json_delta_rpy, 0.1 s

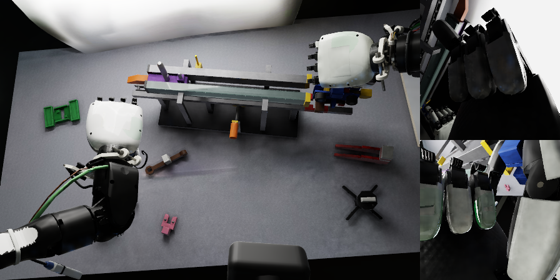R 480 -136 171, -34 1 -94, -8 -100 2, 21, tips 48 96 68, 50 50 73, 23 76 8, 36 74 -7, 49 74 -22. L 344 275 179, 31 -21 -93, 95 11 29, 29, tips 27 -107 64, 26 -52 66, 13 -81 2, 28 -79 -10, 44 -78 -23. Camera 142 22 852, 28 12 -95, 7 -99 -11

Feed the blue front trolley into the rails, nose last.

{"right": {"position": {"x": 0.0, "y": 2.5, "z": -0.2}, "grip": 0.00}, "left": {"grip": 0.36}}
